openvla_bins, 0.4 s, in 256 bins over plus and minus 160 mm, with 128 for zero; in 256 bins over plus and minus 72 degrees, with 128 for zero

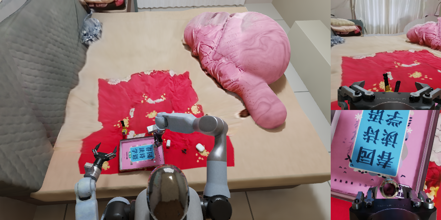R -65 244 1396, -16 61 77, -38 -76 52, 52. L -353 212 1206, 18 -62 76, 98 16 -10, 103. Camera 1322, 0 -56 -83

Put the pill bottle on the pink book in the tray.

128 127 127 128 128 128 131 128 128 128 128 128 128 255
